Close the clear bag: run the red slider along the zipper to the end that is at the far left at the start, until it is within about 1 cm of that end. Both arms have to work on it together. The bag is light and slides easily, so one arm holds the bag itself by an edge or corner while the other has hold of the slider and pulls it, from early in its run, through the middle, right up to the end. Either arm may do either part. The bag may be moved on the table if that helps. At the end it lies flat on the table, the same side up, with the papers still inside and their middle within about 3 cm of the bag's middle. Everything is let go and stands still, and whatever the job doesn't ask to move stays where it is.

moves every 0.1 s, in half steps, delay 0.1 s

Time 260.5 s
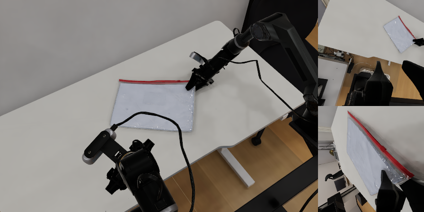C554 R526757454432564465559577526026 L477679333484588545563474574052

R500488493506494499490 L515492552499478468500
R502466485513488499490 L514492553496478469500
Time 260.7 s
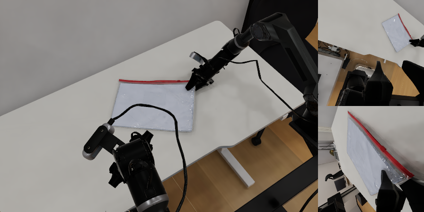C554 R526756453432564465559577526026 L478678337491590543556469577052

R504446479522482499490 L514492553496478469500
R507428474529474499490 L518492554497480470500
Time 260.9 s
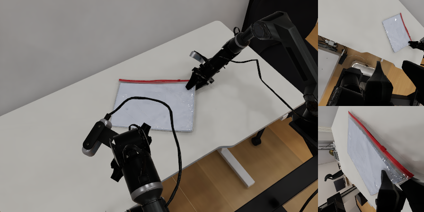C554 R527754453432565466559576528025 L479678340495591540549467581052

R507418469532470501490 L519492552498480473500
R508432472526474500490 L517494544499484478500
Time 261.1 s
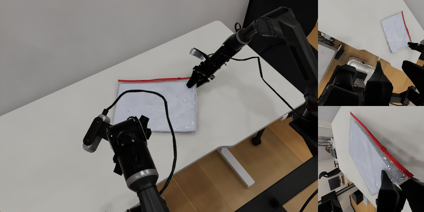C554 R527750452434567467558574535025 L480678343499592539543465583052

R508430472526474500490 L517494544497484479500
R509426470529472499490 L518492547498482477500
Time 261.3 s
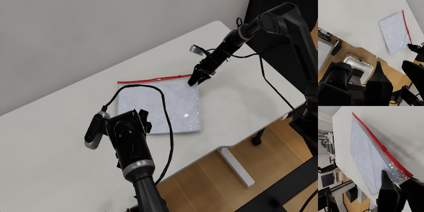C554 R528743450436570467554571545024 L481678346503592538537463586052

R507434474526474500490 L517492541498484480500
R506430471528472501490 L519492545497484479500
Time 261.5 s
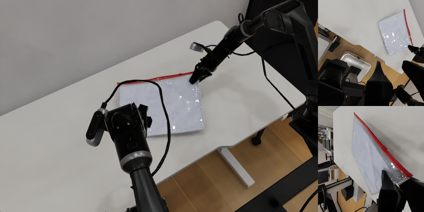C554 R528738448439572468552567553023 L483677349506593537531463587052

R509426470528472501490 L522492547496482476500
R509438475523476500490 L518494542498484480500
